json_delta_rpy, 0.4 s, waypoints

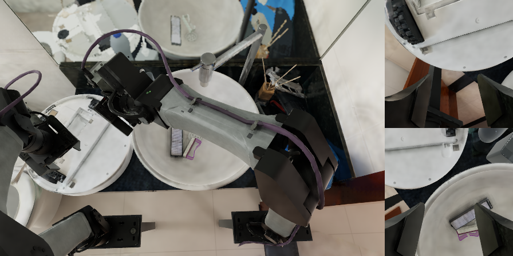R 293 148 246, 35 53 -77, 83 -56 0, 71. L 195 332 186, 18 15 -97, 71 -70 3, 68. Camera 20 0 811, 37 -3 -93, -3 -100 2

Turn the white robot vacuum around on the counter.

{"right": {"position": {"x": 82.3, "y": 114.4, "z": -83.6}, "rotation": {"roll": 3.7, "pitch": -2.4, "yaw": 5.2}, "grip": 0.80}, "left": {"position": {"x": -31.5, "y": 68.4, "z": -21.3}, "rotation": {"roll": 6.3, "pitch": -3.7, "yaw": 13.8}, "grip": 0.79}}
